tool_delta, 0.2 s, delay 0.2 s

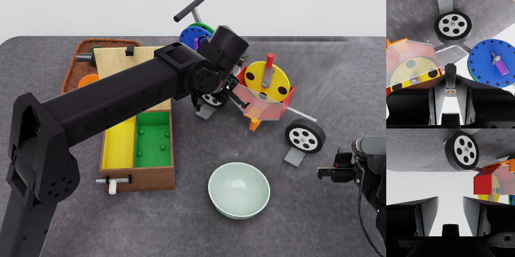R 321 576 413, 0 42 91, -100 0 0, 35. L 63 541 581, 20 67 71, -74 -36 56, 12. Camera 753, 1 78 63, 100 -1 0

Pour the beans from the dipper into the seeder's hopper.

R500500500500500500501 L479497535501498508488
